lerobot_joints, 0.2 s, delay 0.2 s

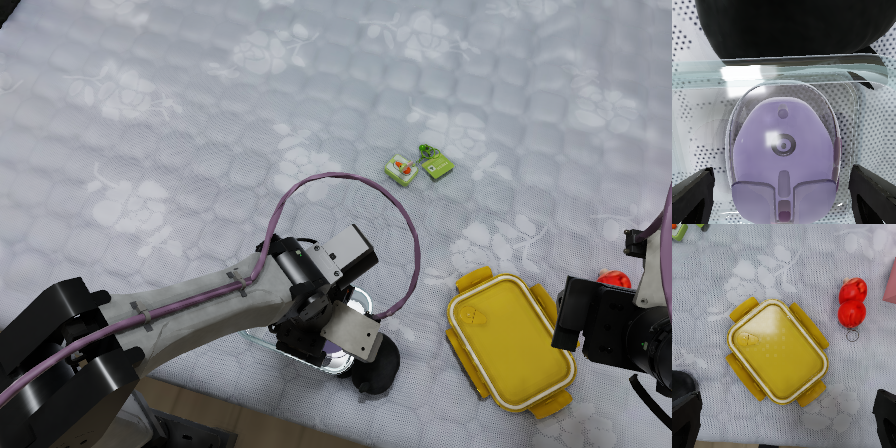R joints -10 72 87 -77 -7 -13, 271 -260 292, 47 3 -88, 7 -100 0, 90. L joints -37 97 55 -45 9 60, 216 36 41, -3 -16 -99, -99 13 1, 68. Camera 81 -24 806, 37 11 -92, 28 -96 0
{"right_j1.pos": -10.3, "right_j2.pos": 72.1, "right_j3.pos": 86.7, "right_j4.pos": -77.3, "right_j5.pos": -6.7, "right_j6.pos": -12.9, "right_grip.pos": 100, "left_j1.pos": -36.8, "left_j2.pos": 96.6, "left_j3.pos": 55.1, "left_j4.pos": -44.7, "left_j5.pos": 8.5, "left_j6.pos": 59.9, "left_grip.pos": 76}

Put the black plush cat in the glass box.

{"right_j1.pos": -5.5, "right_j2.pos": 67.9, "right_j3.pos": 79.6, "right_j4.pos": -74.8, "right_j5.pos": -9.4, "right_j6.pos": -18.5, "right_grip.pos": 100, "left_j1.pos": -36.6, "left_j2.pos": 91.2, "left_j3.pos": 66.4, "left_j4.pos": -61.2, "left_j5.pos": 8.6, "left_j6.pos": 59.5, "left_grip.pos": 76}
